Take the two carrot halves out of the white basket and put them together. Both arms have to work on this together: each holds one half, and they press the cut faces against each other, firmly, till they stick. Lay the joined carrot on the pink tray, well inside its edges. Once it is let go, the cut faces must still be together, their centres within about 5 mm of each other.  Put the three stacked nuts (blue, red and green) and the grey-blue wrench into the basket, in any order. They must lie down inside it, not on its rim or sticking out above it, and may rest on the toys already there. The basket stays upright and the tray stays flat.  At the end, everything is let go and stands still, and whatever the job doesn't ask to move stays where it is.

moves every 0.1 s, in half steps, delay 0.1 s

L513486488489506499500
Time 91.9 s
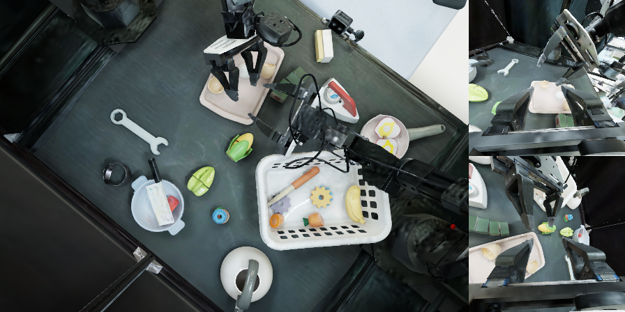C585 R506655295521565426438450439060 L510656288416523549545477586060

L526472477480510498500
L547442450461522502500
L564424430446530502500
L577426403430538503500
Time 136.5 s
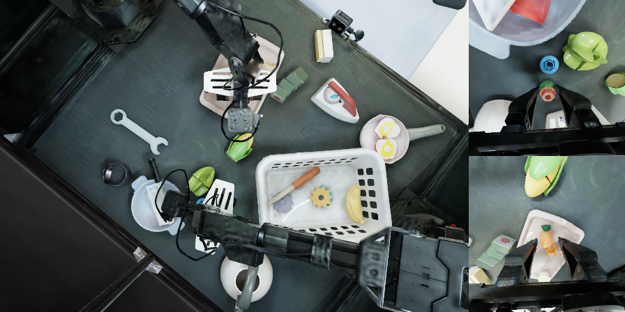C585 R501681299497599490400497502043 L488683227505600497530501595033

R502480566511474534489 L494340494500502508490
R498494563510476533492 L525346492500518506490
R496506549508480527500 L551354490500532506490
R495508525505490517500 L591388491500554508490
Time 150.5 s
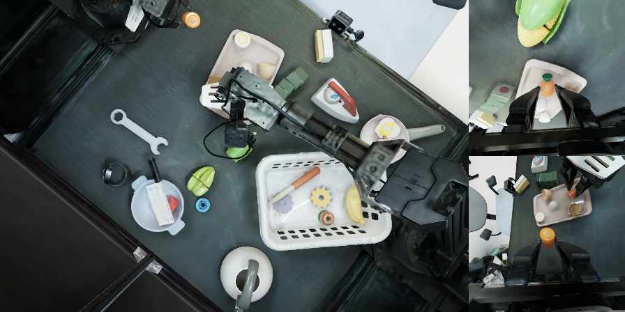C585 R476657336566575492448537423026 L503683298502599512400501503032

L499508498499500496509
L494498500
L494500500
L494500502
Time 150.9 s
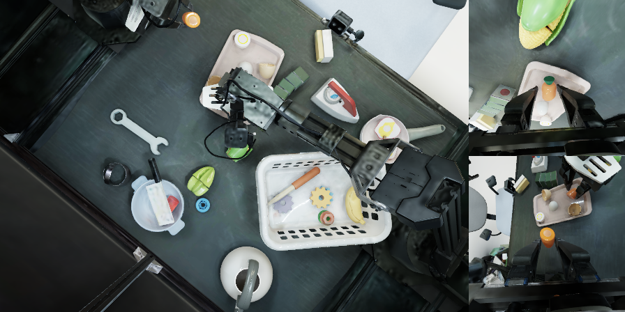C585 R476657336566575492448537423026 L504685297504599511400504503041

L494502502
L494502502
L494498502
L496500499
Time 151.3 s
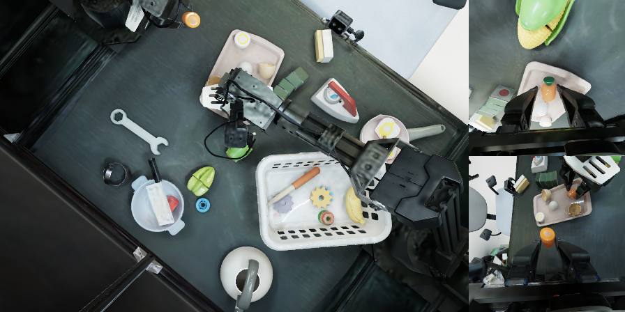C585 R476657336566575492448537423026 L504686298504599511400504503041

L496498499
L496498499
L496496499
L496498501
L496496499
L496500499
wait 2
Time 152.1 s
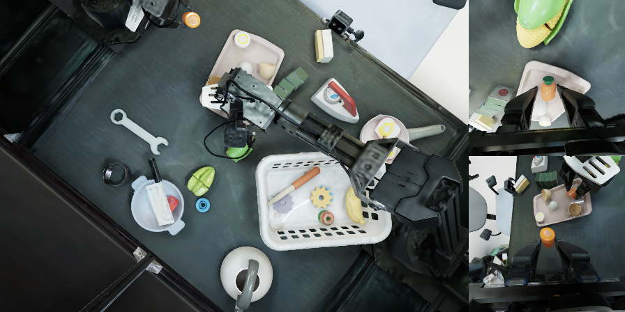C585 R476657336566575492448537423026 L504686298504599511400504503041

hold
hold
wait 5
L499500498500500500460
L502500499500500500460
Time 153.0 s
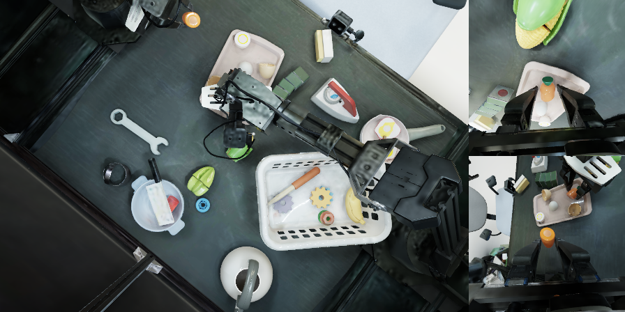C585 R476657336566575492448537423026 L503686298504599512400504502036

L500498500501500502470
L500498500500500500470
L503498497500500500470
L501498498
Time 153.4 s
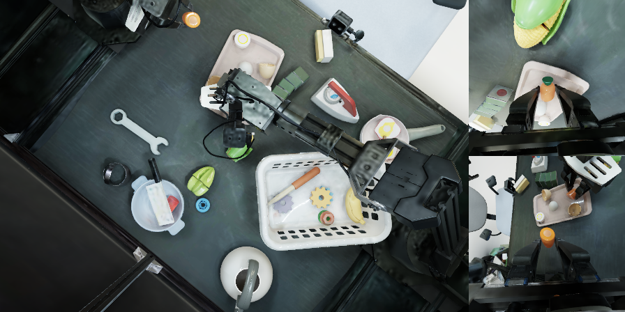C585 R476657336566575492448537423026 L503686298503599512400503502031

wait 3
L501474498
L502446501
L501412498499506509490
L498382501500512519490
L504370499496534543490
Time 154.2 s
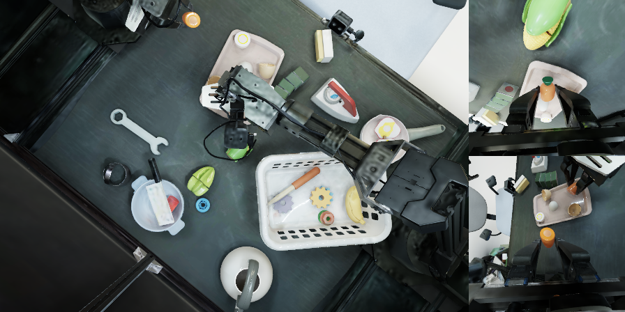C585 R476657336566575492448537423026 L504679296503599510400503504031

L516368497493552561490
L524380497490566576490
L525390494490572583490
L521402494488578583490
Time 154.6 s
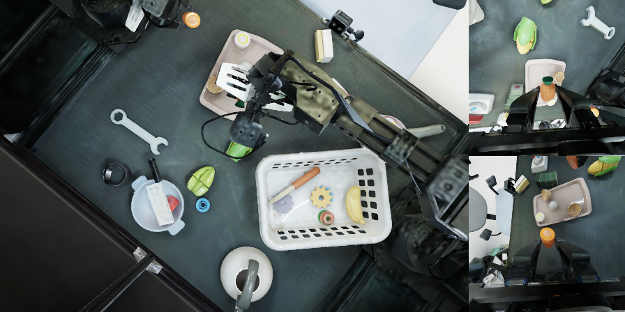C585 R476657336566575492448537423026 L506660293471595509411469535031

L520412492485580582490
R514498483502496499490 L519420492483582581490
R525498467502492501490 L519424494480584579490
R546492440501490496490 L520428498478584578490
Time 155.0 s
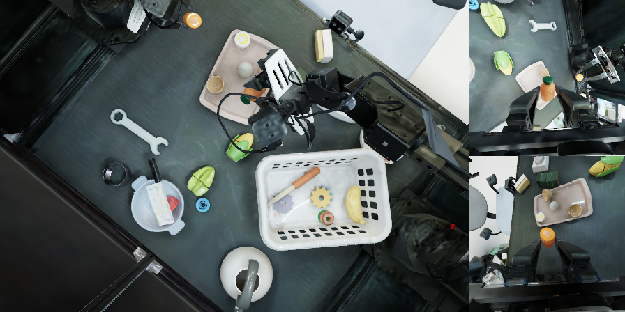C585 R477657335565575494450537422026 L508645289437574525461442572031

R559486421498488492490 L521432500476584579490
R566480409492488488490 L518438497474580579490
R570476407486486483490 L515440495474580579490
R570470407481486481490 L516446497470580578490
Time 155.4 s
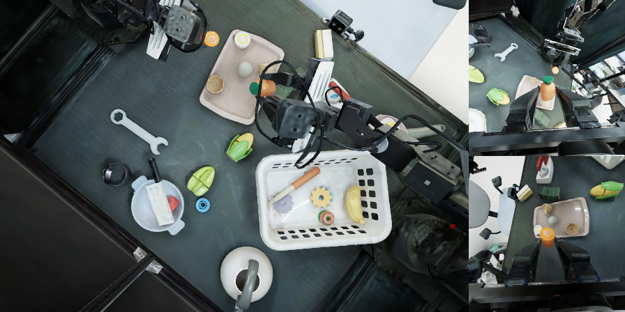C585 R488655323569573499460537416026 L509632288427546551528452583031

R567464406476488478490 L516454499467580577490
R566460409472488477490 L516460499466580573490
R566456409470488478490 L515464502465580569490
R565450411468490476490 L511474503470570559490
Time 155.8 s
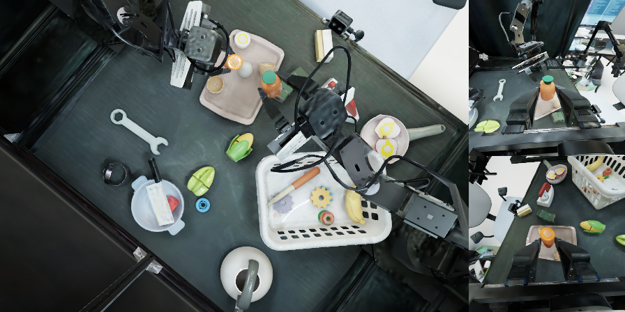C585 R500650308577564497474527407026 L511622288443528577579494561031

R563448414466490477490 L506482506473562548490
R554450423468494478490 L500494508480544531490
R548450433471496482490 L496498507487530521490
R533460452479498487490 L492502507494516508490
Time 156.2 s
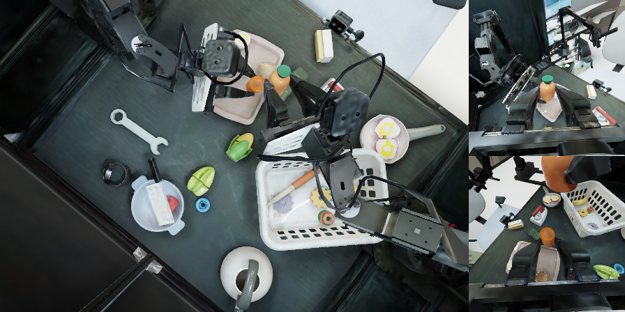C585 R510643294584553491483510402026 L513617288464527589592526529031

R522468468484498490490 L490504507499508502490
R512476484492498494490 L489504505
R507480496496500495490 L487504506
R504484501 L487504506
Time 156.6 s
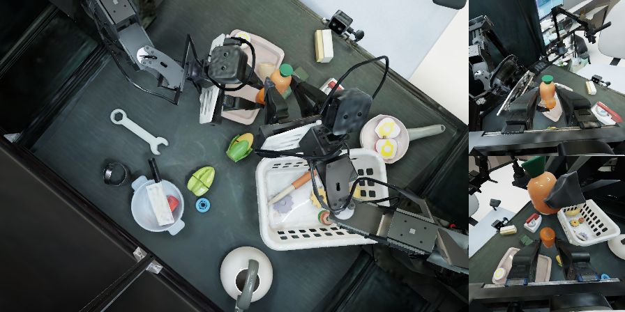C585 R514640288586549487484502401026 L514616289468528590592530524031

R502486499 L487504506
R501486502 L491504505
R501486502 L494502502
R501488502
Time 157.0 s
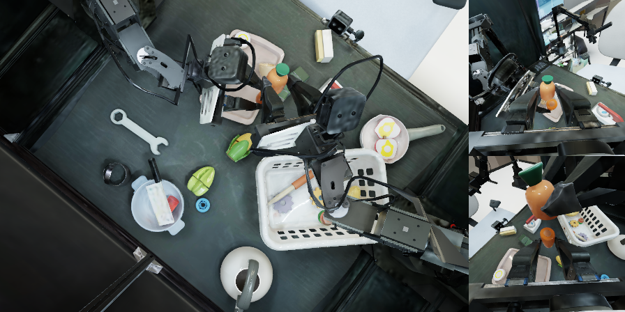C585 R514640288587548487484503401026 L512617289468528590593529524031

R501490502
R501490502
R501492502
R501494502
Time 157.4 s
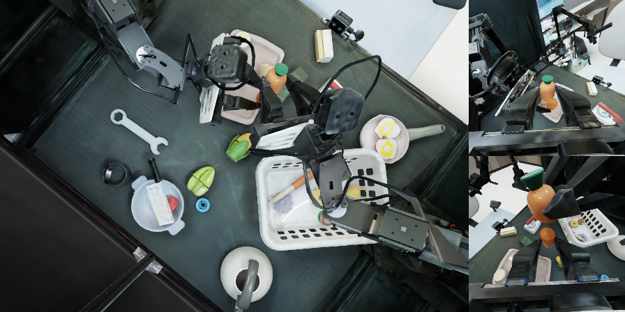C585 R514639288587548487484502401026 L512617289468528590593529524031

hold
hold
hold
L499518498
L499536496502500499490
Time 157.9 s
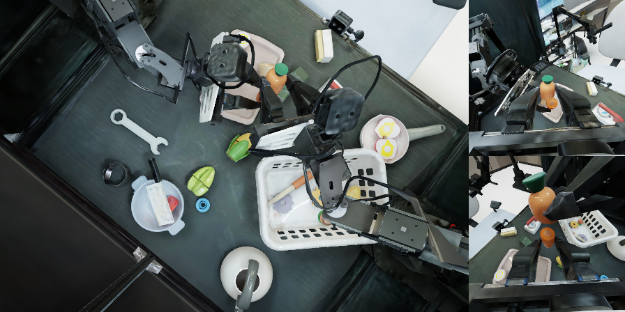C585 R514638288587547487484502401026 L512617289468528591593529524031

L501548496
L503550495
L504546499
L504542499
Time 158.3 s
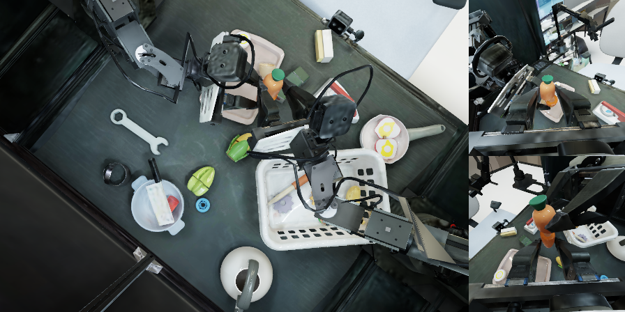C585 R514638288587547487484502401026 L511623289468527591592530524031

L504540499
L508534500
L508534500
L508536498
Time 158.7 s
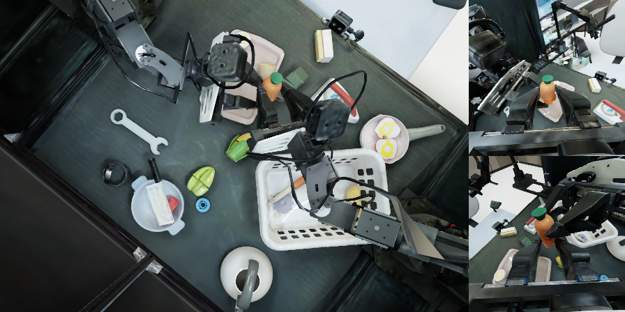C585 R514638289587547487484502401026 L511626289468526591592530524031

L508534498498500494490
L508536498498500494490
L508542498496500493490
R499498496 L507544496494500494490
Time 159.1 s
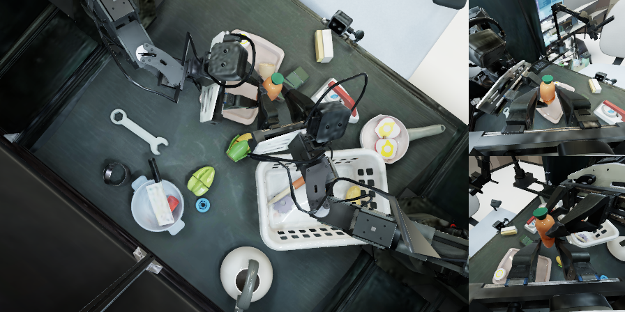C585 R514639289587548487485502401026 L512628289468524592592530525031

R501496498 L505542496494498495490
L508540498496500495490
L508540498496500493490
R501496496 L507536496494500494490
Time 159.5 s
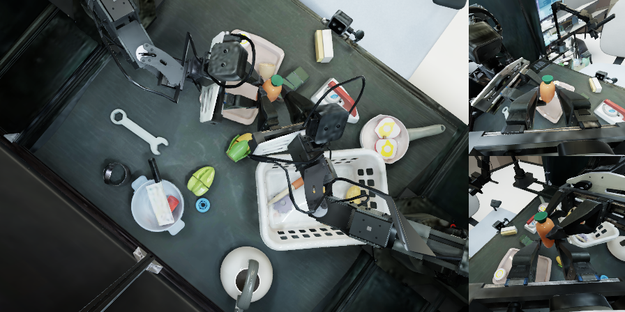C585 R514639289587548487485502401026 L512629289467523592592530525031

R501496496 L507536496494500494490
R501496496 L507538496494500494490
R501496496 L508536498494500494490
R501496496 L508536498494500494490
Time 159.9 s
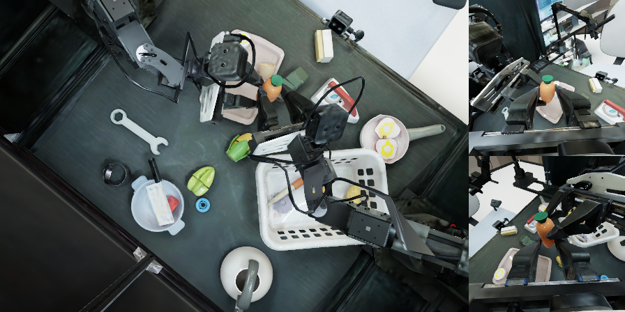C585 R514639289587548487485502401026 L512630289467523592592530525031

R501494496 L507538496492500494490
R501494498 L507536496492500494490
R501494496 L507536496492500494490
R501494498 L506528498494500494490
R502498499 L504522499494500495490
R502498499502498499490 L502516499495500497490
R499500498 L502512501498500499490
R500502500 L500508500
L499502502499500498490
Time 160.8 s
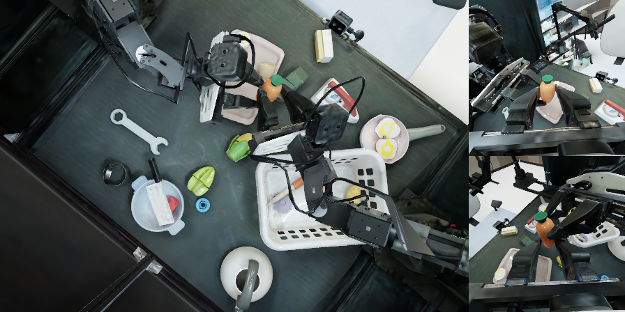C585 R514639289587548488485502401026 L512629289467523592592530525031

L501502502
R500504500
R500504500
R500504500 L500506500
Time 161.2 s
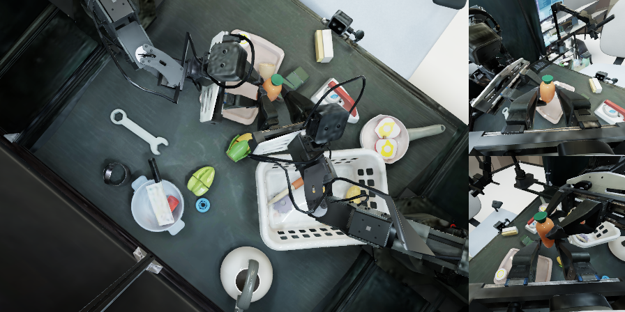C585 R514639289587547488485503401026 L512629290467523592592530525031

R500506500 L498506501
L498504501500500500514
L500504500500500500512
R500504500 L500506500499498498511
R498510501
R499510502
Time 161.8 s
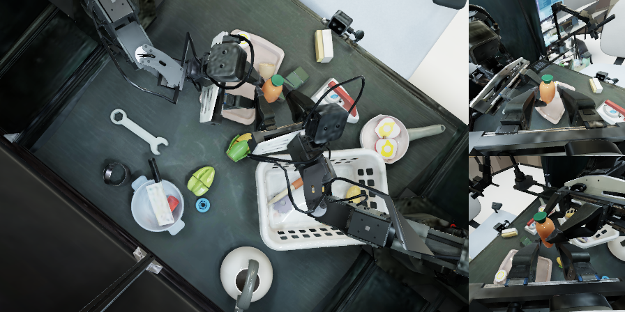C585 R514638289588547487484503401026 L512629290467523592592530525041

R499506502
R499508502
R499504502
hold
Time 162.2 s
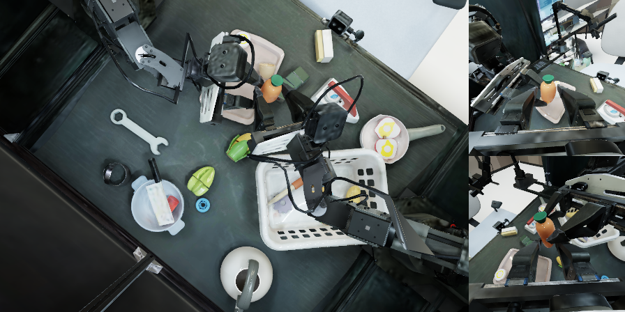C585 R514639289587547488485503401026 L511630289467523591592531526042

hold
hold
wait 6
L507488488
L512478478
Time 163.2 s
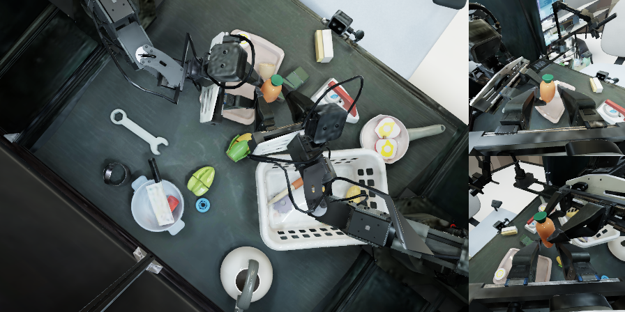C585 R514639289587548488485502401026 L512630289467523591592530526042

L519464452
L523460430
L507468406497476511500
L491482390495454518500
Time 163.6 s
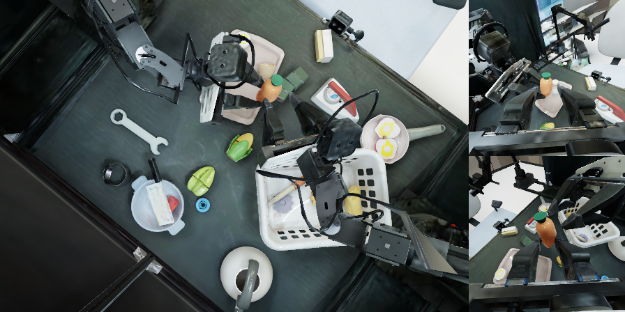C585 R514639289587548488485502401026 L515626281466523591592530527042

L465502379486430523500
L446518372479414521500
R497512503505510509490 L433536370465410509500
R497520509509518516490 L433550376458414494500
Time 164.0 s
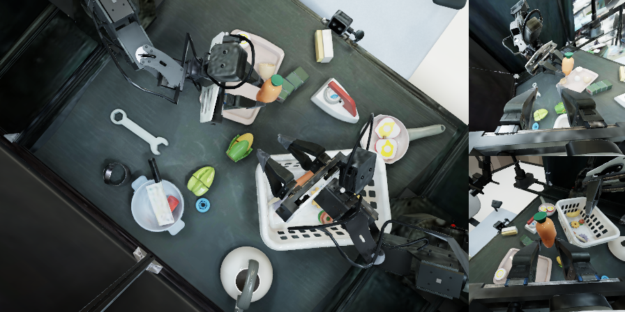C585 R514639289587548488484503401026 L511626260429524566568546557042

R492528515511528524490 L430562388451426471500
R490534522513532528490 L434562401459436460500
R490522514506522519490 L448546432467458462500
R489524512506522521490 L446552446476470442500
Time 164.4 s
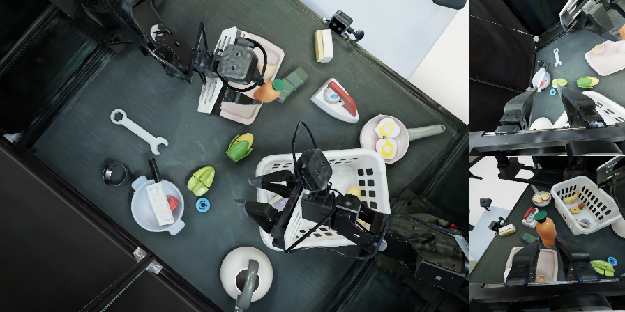C585 R513644291577560480467510406026 L501635242415548521548557566042

R485530511510528526490 L434568449480470422500
R486536517512534532490 L426588458497484409500
R487532519510534533490 L425596467513498406500
R489528512507536529490 L435598478523504426500
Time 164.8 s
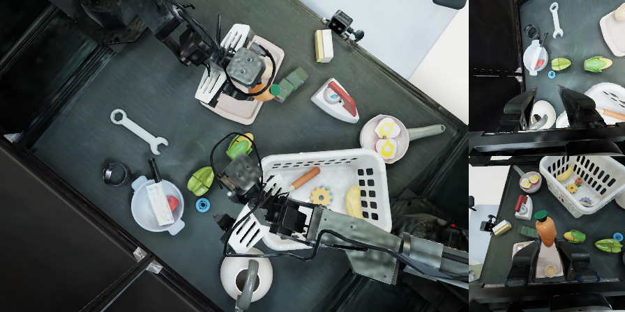C585 R511652295561575474447515417026 L489649234445583505564538567042

R492528509506538525490 L445600485522506443500
R494532506505540524490 L461594495514504471500
R496532507506540521490 L472588498507502488500
R495528506503542518490 L479560500
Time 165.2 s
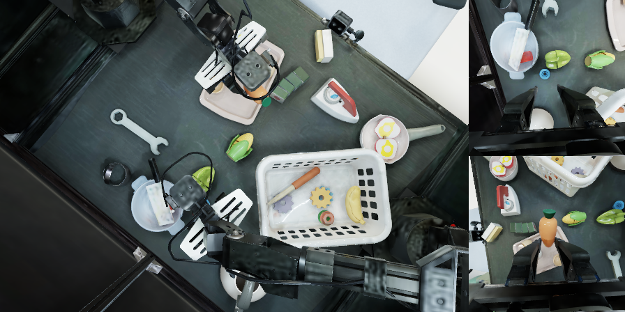C585 R508658298541585468424512437025 L481668232475596516573507568042

R498528507502544514490 L484540496
R500528506502546512490 L490518495
R502528506501546510490 L494506494
R503526503500546506490 L494498494
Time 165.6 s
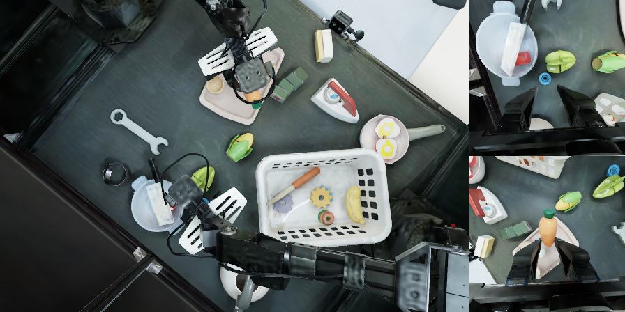C585 R507665300522590463407508464025 L479675232475595517573507568042

R504526505497548505490 L496498493
R504524505497548503490 L494498494
R504524505497548503490 L496498493
R504524505496548501490 L496498493
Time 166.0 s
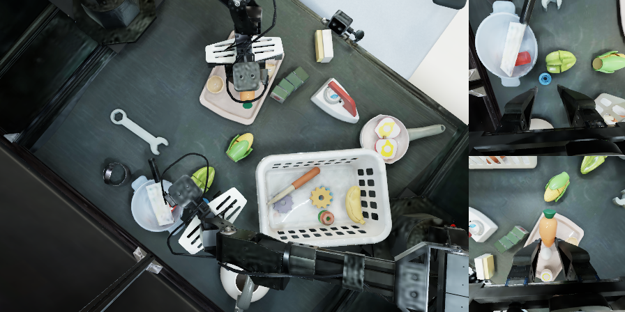C585 R506671303507591460400506496025 L479676232475595517573507568042

R506522505496548499490 L496496495
R504524505494548502490 L497498497
R504522507496546501490
R504518505496540501490 L498496499
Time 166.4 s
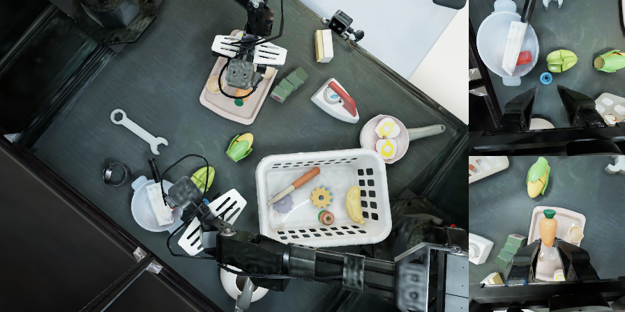C585 R505676305493591460404506529025 L479676232475595517573507568042

R505516503496534501490
R506510500496524501490
R505504496496514501490
R505498494498506499490 L498496501
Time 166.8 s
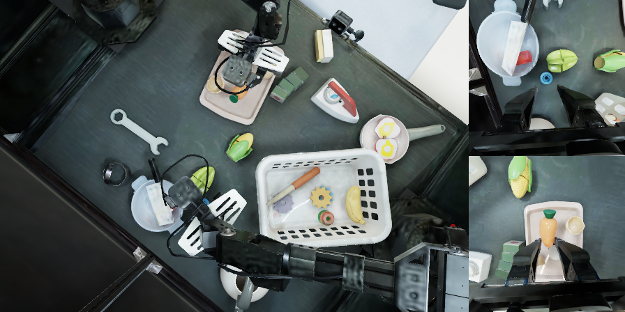C585 R505680306484591462412505548025 L479676231475595517573507568042

R506494494
R506494494
R506496492
R506494492
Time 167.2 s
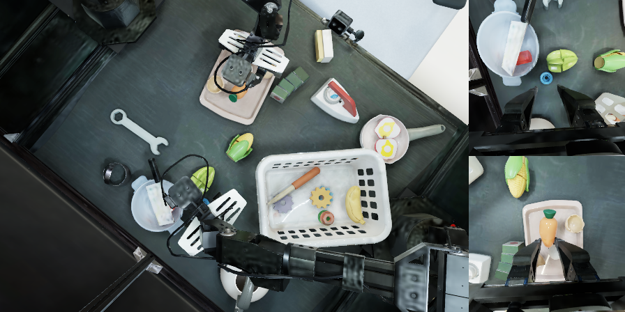C585 R505680307483591463413504549025 L479676231475595517573507568042

R504496493
R505496494
R501498498
hold
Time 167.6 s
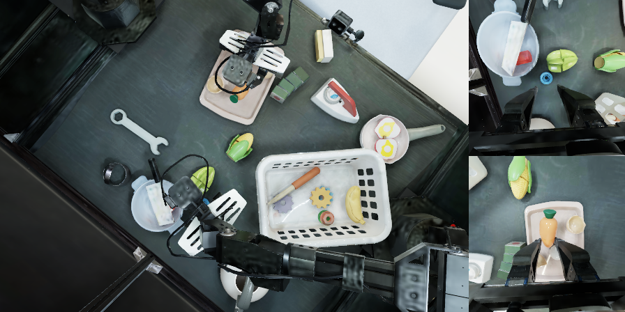C585 R505680306484591462413505549025 L479676231475595517573507568042

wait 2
R501504502510500497490 L494510502
R499508502519500492490 L489520505
R498510501524502489490 L487532506
R497510497528504487490 L490538509
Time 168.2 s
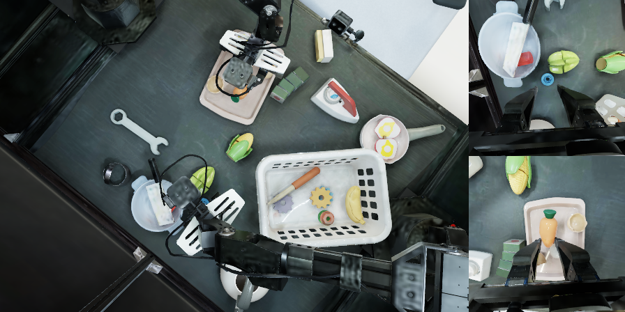C585 R506681307486594467412504548025 L477677231474595517573508568042

R498508499526502488490 L493540511
R500506500522502489490 L495534510
R500502500518502490490 L495528512
R500504500514502491490 L496524514
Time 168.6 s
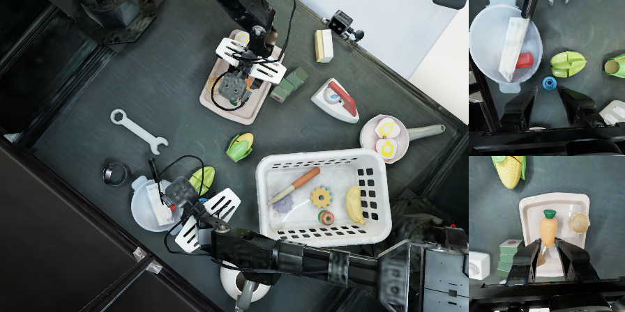C585 R505684307491598481413502549025 L476682232474595516573508568042

R499508498514502491490 L497524511
R499510498512502492490 L498520513
R499512498509502495490 L501516510
R496516499506502498490 L502510508
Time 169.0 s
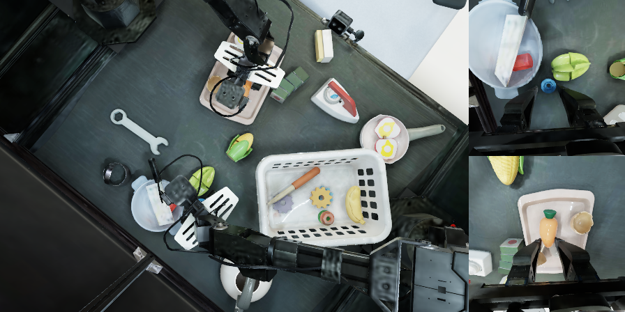C585 R506684307496599488413503549025 L475685232474595516573508568042

R494514500 L503508510
R496510499 L503508510
R494506500 L503508510
R494506500 L502506506
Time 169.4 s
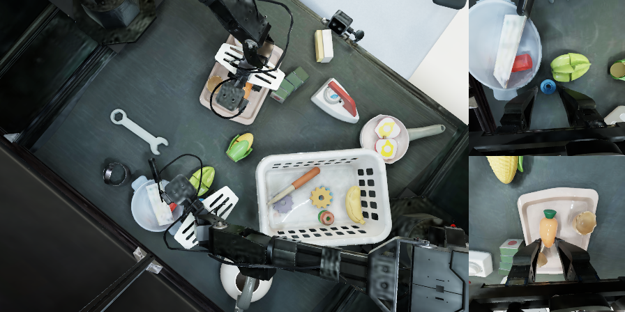C585 R507686307497599489413503550025 L475685233474595517573508568042

R492506500 L501502504
R494504500
R492504500
R496504501
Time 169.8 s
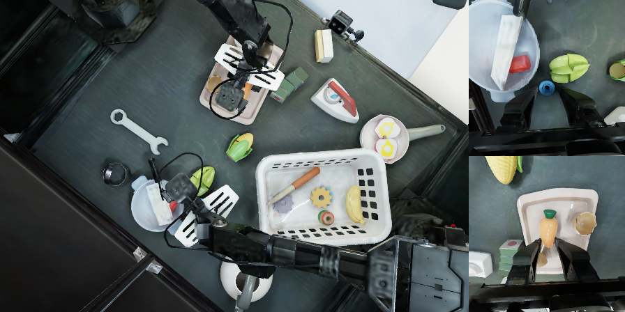C585 R506686307497599490413503550025 L475686233475595517573508568042

R496502501
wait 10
R500504500
R502504499
L500502500500500500460
L500500500501500502460
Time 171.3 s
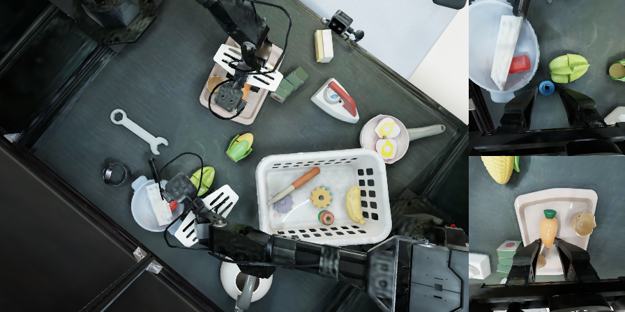C585 R506687307497599490413502550025 L475686233475595517573507568037

L500500500500500500469
L502502499500500500469
L502502499500500500469
R500500500500500500514
R500500500500500500513
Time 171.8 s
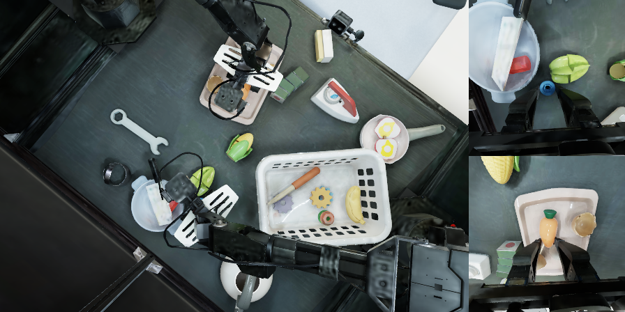C585 R506687307497599490413502550026 L475685233474595517573508568032

R498500501500500500511
hold
L504502499
hold
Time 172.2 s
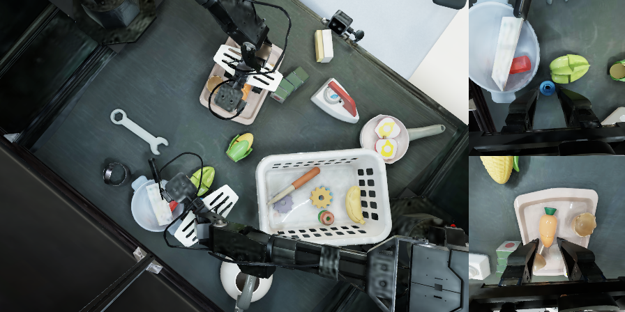C585 R505687307497599490413502550037 L475686233474595517573508568032

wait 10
R502474499 L507480496
R502450499 L513458494
R499418496501496498500 L519422492499502498490
R500396492501494496500 L514382491499504502490
R461408481510468491500 L510356491496508501490
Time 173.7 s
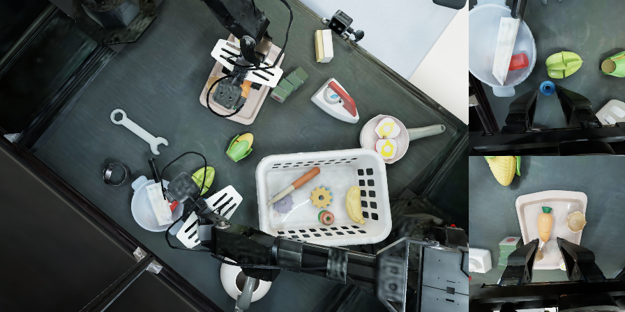C585 R504679308495600491412500548037 L478680233477596517575506566032

R422430472517442488500 L502340493497510503490
R386464462518430482500 L534350489492520500490
R369486461516428476500 L569362487489528499490
R365498464505430469500 L609402487486538496490
